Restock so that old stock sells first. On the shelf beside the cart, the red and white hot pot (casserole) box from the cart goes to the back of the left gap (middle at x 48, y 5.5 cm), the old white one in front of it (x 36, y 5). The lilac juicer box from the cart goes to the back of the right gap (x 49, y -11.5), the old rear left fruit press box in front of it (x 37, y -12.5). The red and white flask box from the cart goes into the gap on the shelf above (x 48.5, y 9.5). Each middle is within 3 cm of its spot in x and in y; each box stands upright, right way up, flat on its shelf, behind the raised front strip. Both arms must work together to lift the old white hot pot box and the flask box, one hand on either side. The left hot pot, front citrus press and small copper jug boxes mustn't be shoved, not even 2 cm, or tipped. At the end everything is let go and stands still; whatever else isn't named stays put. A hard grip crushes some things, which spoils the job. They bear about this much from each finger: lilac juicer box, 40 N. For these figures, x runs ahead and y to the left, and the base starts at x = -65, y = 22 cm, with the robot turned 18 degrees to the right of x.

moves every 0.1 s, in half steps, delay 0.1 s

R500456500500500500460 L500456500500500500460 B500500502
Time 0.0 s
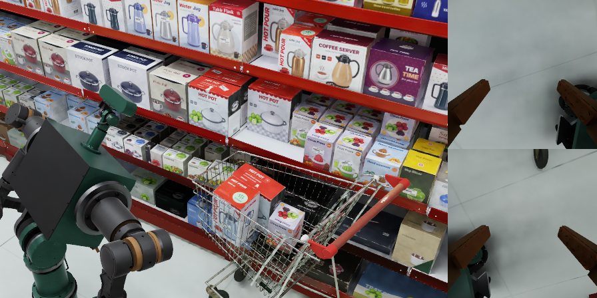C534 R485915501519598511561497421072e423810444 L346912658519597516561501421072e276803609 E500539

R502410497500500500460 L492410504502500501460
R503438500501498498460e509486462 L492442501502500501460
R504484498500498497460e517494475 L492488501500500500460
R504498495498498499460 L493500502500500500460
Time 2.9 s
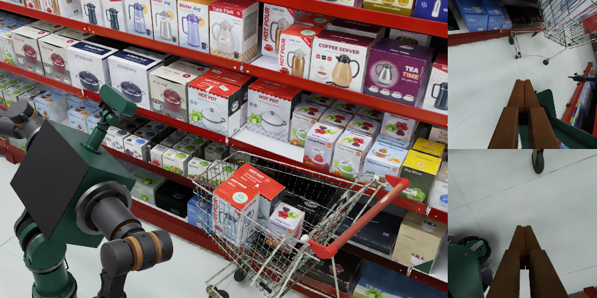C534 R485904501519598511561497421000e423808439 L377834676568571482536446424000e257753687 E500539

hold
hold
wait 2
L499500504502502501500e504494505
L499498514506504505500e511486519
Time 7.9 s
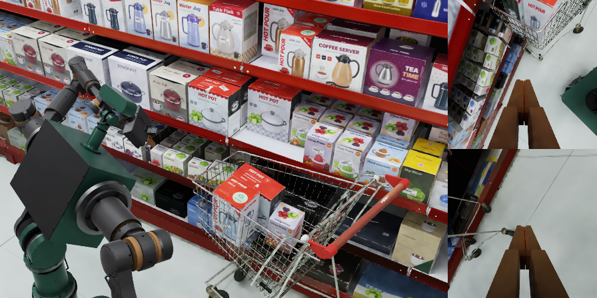C534 R555890449557571541503548412000e463782405 L424776664545588516487524404000e348716715 E500539

R622358397526518482500e548434471
R614346404527514481500e544434476
R604336411527512481500e540434480
R592330420526510480500e536434482
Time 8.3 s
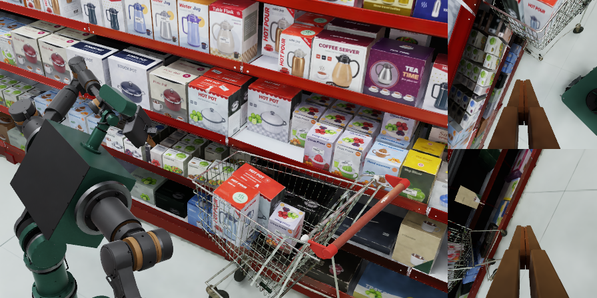C534 R580858428571552547500566425000e473768400 L424776664545588516487524404000e348716715 E500539

R579328430523506480500e532436484
R564332440522502481500e529440489
R553338450519498482500e526444492
R542350459517498485500e522450494
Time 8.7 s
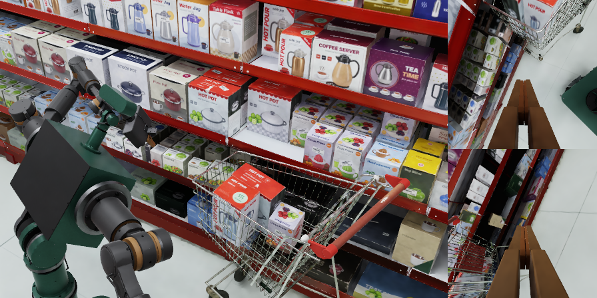C534 R596822415579532552508579439000e479755397 L424776664545588516487524404000e348716715 E500539

R532366469514498485500e516456495
R520386477513496487500e514464498
R513408483510496490500e513472500
R509436489505496494500e508480499
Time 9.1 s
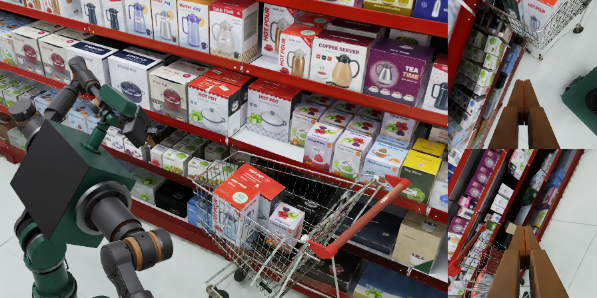C534 R601797409580519557517583447000e483747396 L424776664545588516487524404000e348716715 E500539

R505464494e504488501
R502486497e503496500
hold
hold
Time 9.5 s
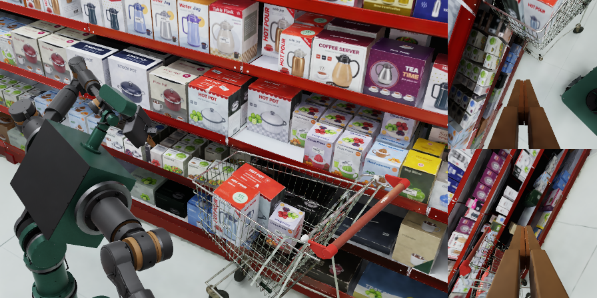C534 R602788408580516558520584450000e484744396 L424776664545588516487524404000e348716715 E500539

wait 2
R500494490e502496501
R498474460496502502500e506478499
R493440427488502503500e511452499
R492396405480502503500e519430502
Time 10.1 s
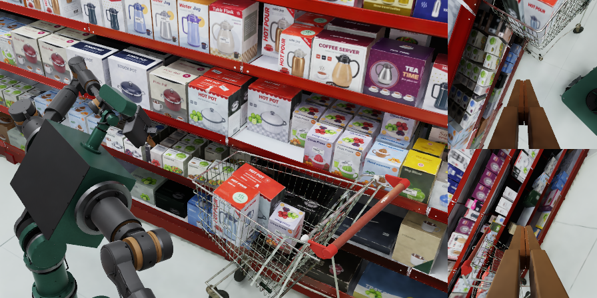C534 R602787404580517558519584449000e484743396 L424776664545588516487524404000e348716715 E500539

R494352412474498500500e525416510
R496310446467490497500e534410521
R499282504460478497500e542408535
R496280578454466500500e544410544
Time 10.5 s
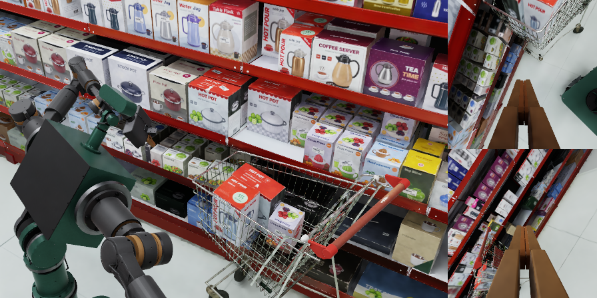C534 R600749388577527557523572435000e491723399 L424776664545588516487524404000e348716715 E500539

R488300647454456505500e545416553
R473348696450448512500e548422559
R456408718449444521500e544430564
R442458707451448525500e538440562
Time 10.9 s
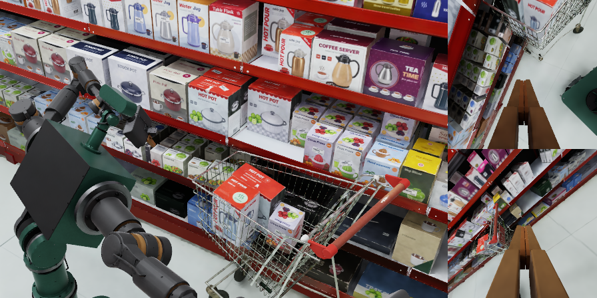C534 R595711420553552567545550426000e500706409 L424776664545588516487524404000e348716715 E500539

R437492674458456526500e531460552
R445514624465466523500e527472544
R465514572479480514500e516484528
R488506526494492505500e504496508
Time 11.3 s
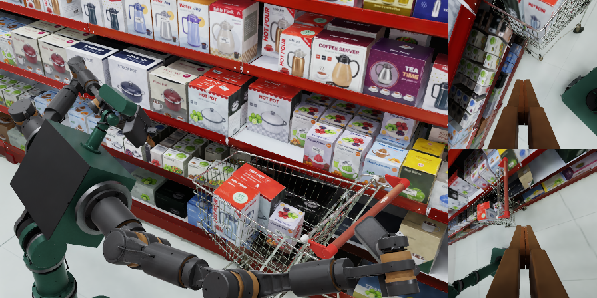C534 R584708452523575561559539429000e507698420 L424776664544588516487524404000e348716715 E500539

hold
hold
hold
hold
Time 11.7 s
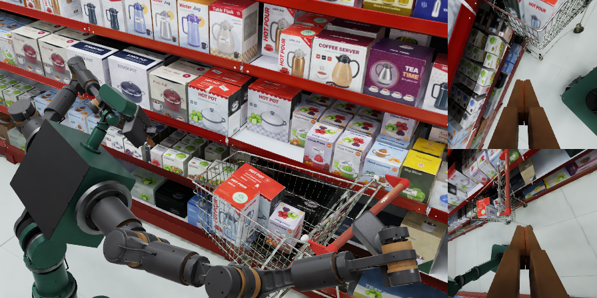C534 R582709456519578560560539430000e508697421 L423776664544588517488524404000e347716715 E500539

R500500503498502499500e500502500
R505500516493502499500e502498504
R509500535485500496500e509492515
R513500555479498494500e511490521
R515502572475498493500e515488529
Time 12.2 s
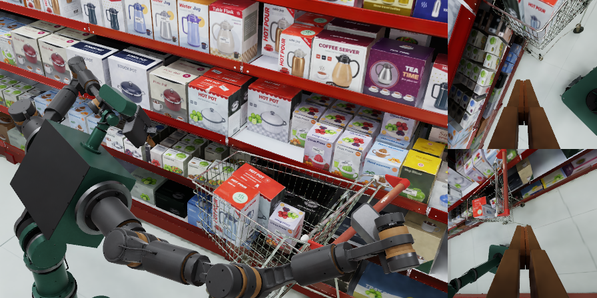C534 R583709461522581554560532427000e508697423 L424776664544588516487524404000e348716715 E500539

R514506589472498491500e519488535
R510512609470496487500e521490539
R505520625468494483500e523490545
R495530640466492482500e525490552
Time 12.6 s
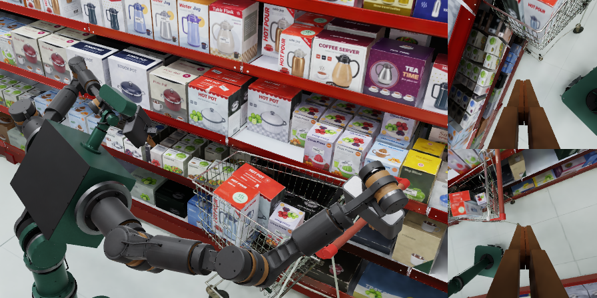C534 R586711481528589536563511423000e512694430 L424776664545588516487524404000e348716715 E500539

R481540652470488480500e529492558
R465554660473482479500e528496559
R447568664476478479500e528500562
R426580665480474480500e527504564
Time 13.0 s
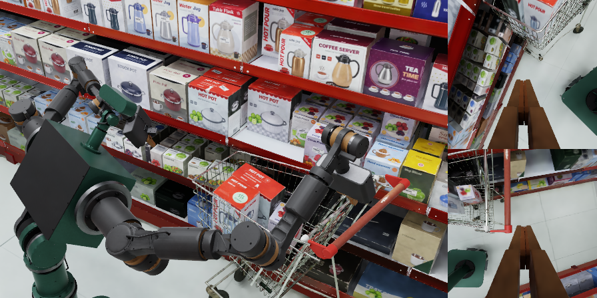C534 R581720513540589521569485429000e518693441 L424776664545588516487524404000e348716715 E500539

R405592659486470482500e526508565
R386602645489468484500e524512564
R368608628493466490500e521514564
R355608610495464494500e520518563
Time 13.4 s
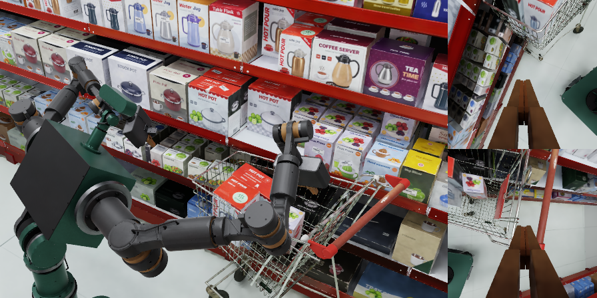C534 R560740546547586522579470447000e523695455 L424776664545588516487524404000e348716715 E500539

R347606584497464498500e516520561
R346600563500466503500e514522554
R349592542501468506500e512522550
R359580525500470507500e509520545
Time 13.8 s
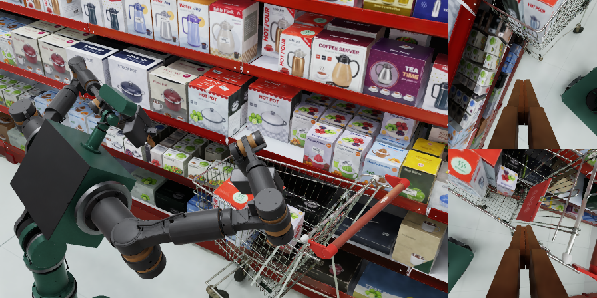C534 R528762563540585533590469469000e526699467 L424776664545588516487524404000e348716715 E500539

R379564510500474507500e506518538
R400550501501480508500e505516529
R427536497500486507500e504512521
R458520498500492503500e502506514
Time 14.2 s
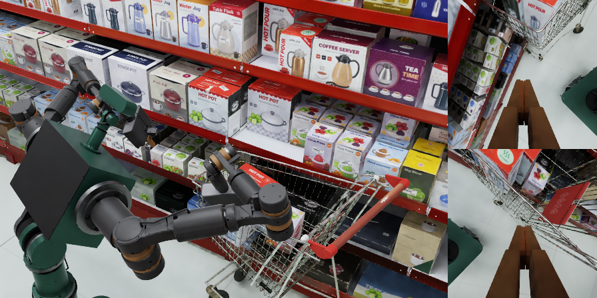C534 R504775565529587539595475484000e528702474 L424776664545588516487524404000e348716714 E500539

R484506501e501502506
hold
hold
hold
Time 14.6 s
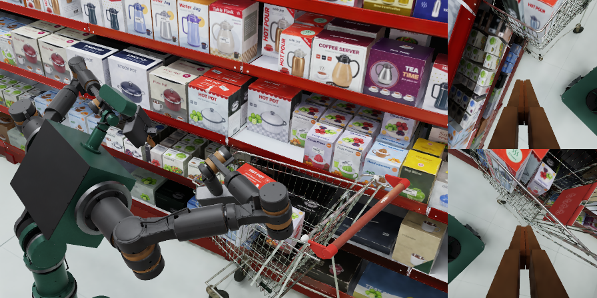C534 R500776565528587540596475487000e528703476 L424776664545588516487524404000e348716715 E500539

hold
B505497503
B509495507
B513493509
B516491511
B517490511
B517489511
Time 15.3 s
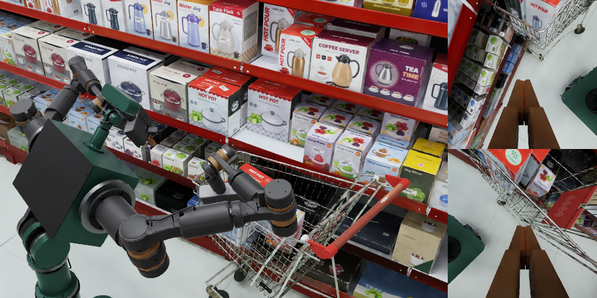C534 R503776567527587540596475488000e532703479 L425776665544588517489524404000e348716715 E500539

B518489511
B518489511
B518489512
B518489512
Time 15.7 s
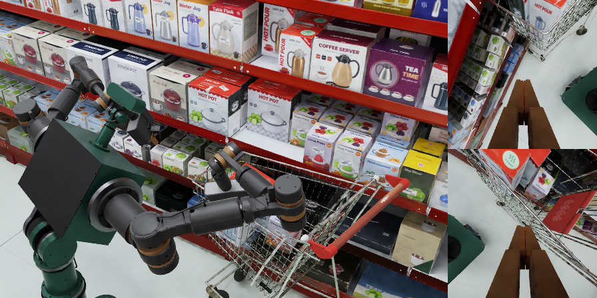C534 R507776571526587541596475490000e538703483 L427776668544588518491524403000e349716716 E500539

B517489512
B517489512
B517489512
B517489512
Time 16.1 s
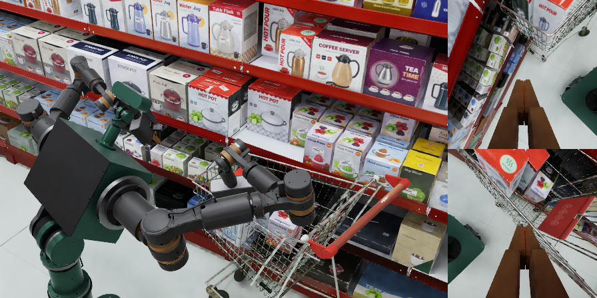C534 R511776576525587542597475492000e544703488 L429776670543588519493524403000e350716716 E500539

B517489511
B517489512
B517489512
B518489512
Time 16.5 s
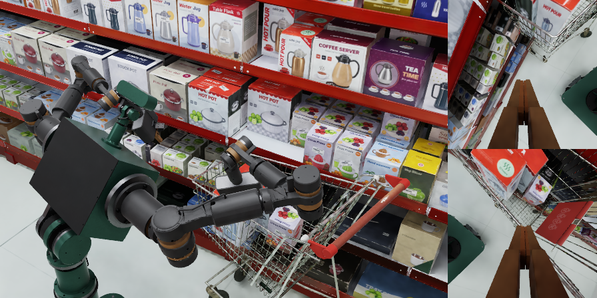C534 R514776579525587542597475494000e549703492 L430776672543588520495524403000e350716716 E500539

B518489512
B518489512
B517489511
B517489511
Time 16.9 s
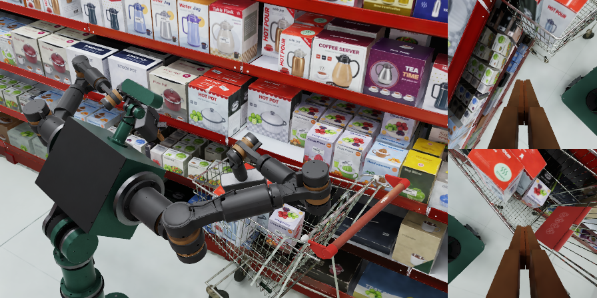C534 R518776584524587543597475497000e556703498 L432776675543588521497524403000e351716717 E500539

B517489512
B517489512
B517489512
B517489512
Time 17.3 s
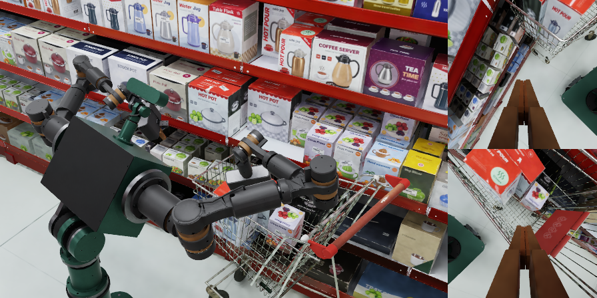C534 R522776588523587543597475499000e561703503 L434776677542588522500524403000e352716718 E500539

B517489512
B517490512
B518489512
B518489512
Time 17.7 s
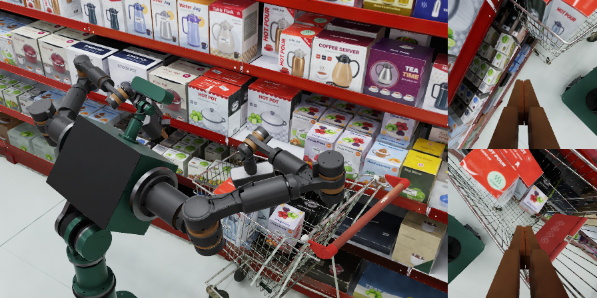C534 R526776593522587544597475501000e567703509 L435776680542588523502524403000e352716718 E500539

B518489511
B517489511
B517489511
B517489512
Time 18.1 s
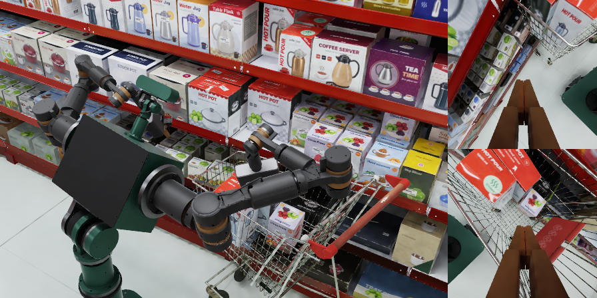C534 R529776598521587544597475503000e572703515 L437776682541588524504524403000e353716719 E500539

B517489512
B517489512
B517489512
B517489512
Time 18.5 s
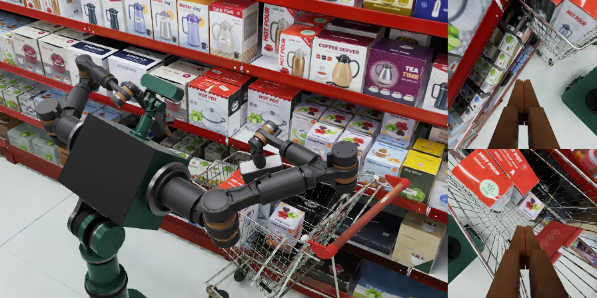C534 R532776602520587545597475505000e577703519 L438776684541588525506524403000e354716719 E500539

B517489512
B517489512
B517489512
B517489511
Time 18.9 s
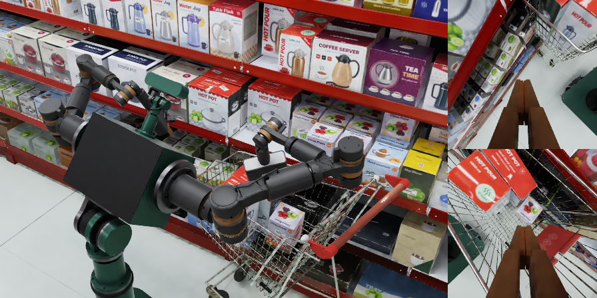C534 R536776607519587545597475508000e582703526 L440776687540588526508524403000e354716720 E500539

B517489511
B517489512
B517489512
B517489512
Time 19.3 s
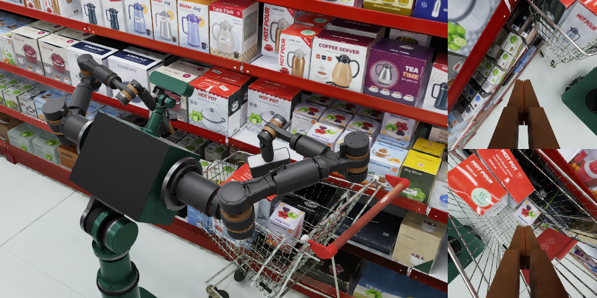C534 R539776612518587545596475510000e587703532 L441776690539588527511524404000e355716721 E500539

B517489512
B517489512
B517489512
B517489512
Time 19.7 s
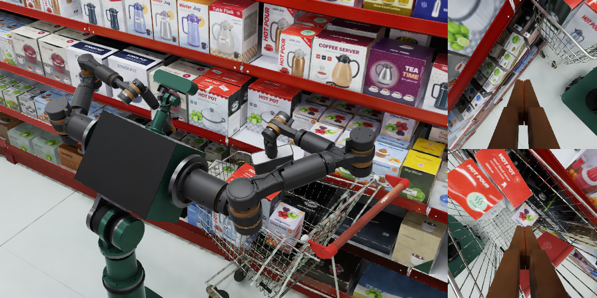C534 R541776616517587546596475512000e592703537 L442776692539588527513524404000e356716721 E500539

B517489511
B517489512
B517489512
B517489512
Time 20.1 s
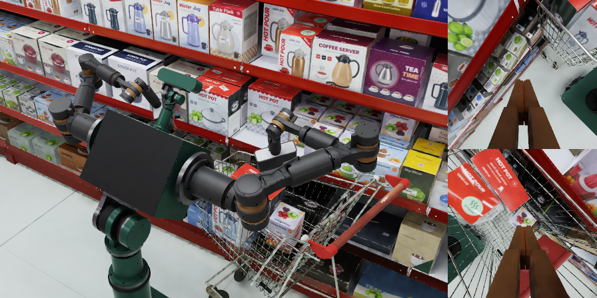C534 R545776622515587546596475514000e597703544 L444776695538588528515524404000e356716722 E500539

B517489512
B517489512
B517489511
B513491508
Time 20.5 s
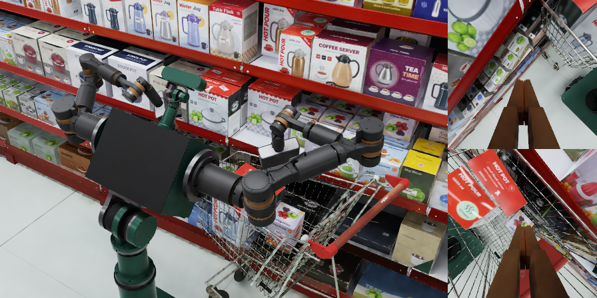C534 R548776627514587547596475517000e601703550 L445776698537588529517524405000e357716723 E500539

B508494505
B504496503
hold
hold
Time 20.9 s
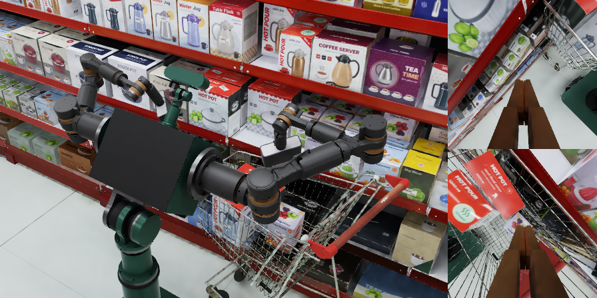C534 R549776629514587547595475518000e604703553 L445776699537588530518524405000e357716723 E500539

hold
hold
L505504497e507502500
L521516488498494501500e539506500
L543534474495488503500e578514498
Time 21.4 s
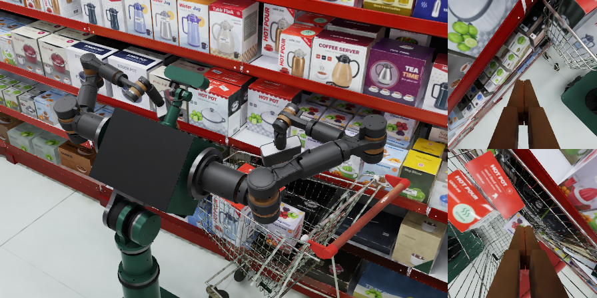C534 R549776629514587547595475518000e604703554 L445777699537588529518524405000e358716723 E500539

L562552456493484504500e613524492
L573566437495480503500e638536480
L580572418497480502500e654546465
L584574399496480501500e658554445
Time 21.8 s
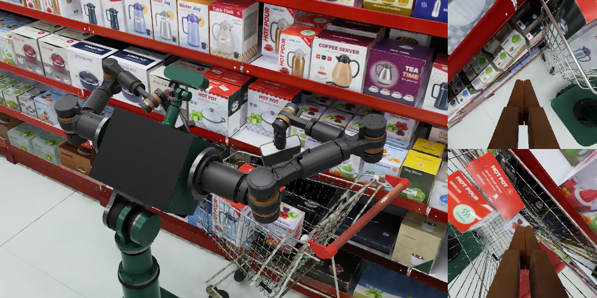C534 R549776630514587547595475518000e604703554 L457786691531590531532521408000e379721721 E500539

L580572382496480498500e653558427
L572566373498482494500e640558414
L560554374497484492500e618554410
L546540385497488492500e592546415
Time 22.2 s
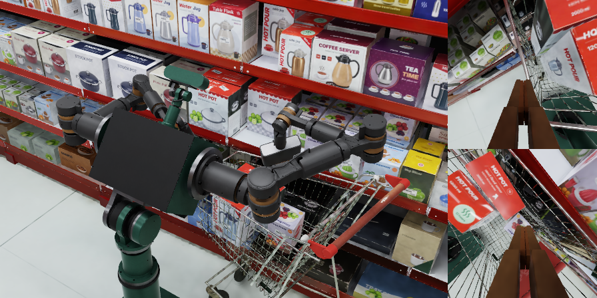C534 R549776630514587547595475518000e604703554 L474801668528590534548518414000e410733707 E500539

L533528409497492492500e566534430
L519516442499494496500e538520456
L506506477e516508480
L501500494
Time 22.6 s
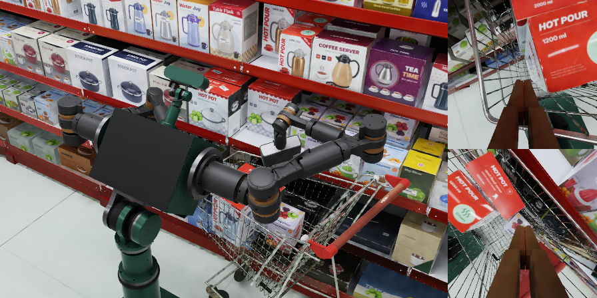C534 R549776630514587547595475518000e604703554 L482807649530589535555514418000e425740693 E500539

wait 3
R500502500e499500503
R499508498498504501500e499502506
R496516498499508503500e498506511
R491524497501512504500e497510517
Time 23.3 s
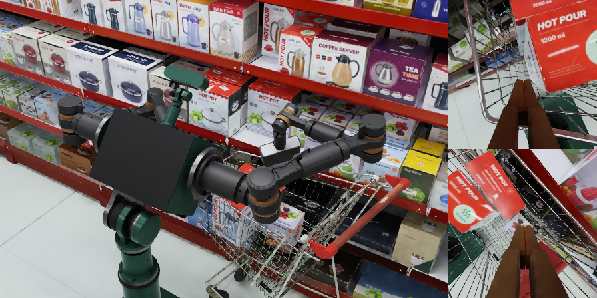C534 R548777630514588546596476516000e604703555 L482807649530589535555514418000e425740693 E500539

R489530495501516504500e496512522
R487536494502516506500e493516526
R483540492503518508500e493518529
R482544491503522508500e489520534
